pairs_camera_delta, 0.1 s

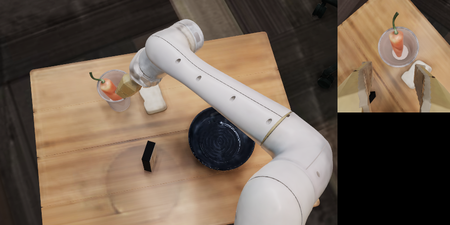R -110 -80 1149, -42 24 88, 44 -79 43, 67. Camera 1253, 0 -35 -94

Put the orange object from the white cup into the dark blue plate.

position x=-31 y=-20 z=+20 rotation rx=+8.3 ry=-8.9 rz=-10.3 grip=-19
